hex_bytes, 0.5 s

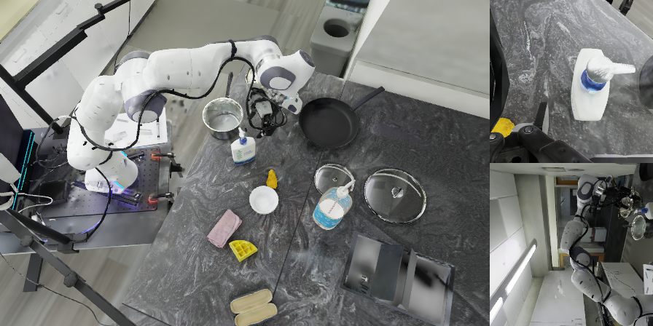R 7 1061 678, -49 85 -19, -37 0 93, 88. Camera 1291, -2 89 45, 100 2 0

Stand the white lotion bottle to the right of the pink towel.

700802ABE800800800000
